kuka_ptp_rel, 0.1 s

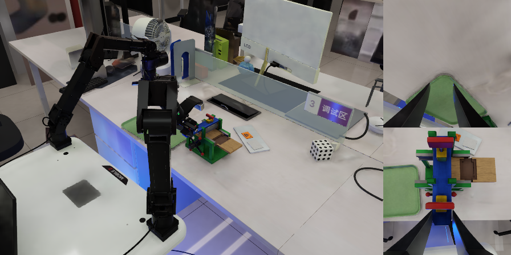R joints 42 80 60 -49 23 43, 270 -141 135, 47 -5 -88, -9 -100 1, 34. L joints -6 130 115 -74 0 -55, 442 252 62, -1 -1 -100, 75 -66 0, 40. Camera -377 -765 754, 61 57 -55, 68 -73 0

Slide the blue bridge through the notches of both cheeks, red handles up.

R: PTP_REL {A1 -0.34, A2 0.35, A3 0.31, A4 0.16, A5 -0.13, A6 -0.36}
R: GRIP(0.0)
L: GRIP(41.0)
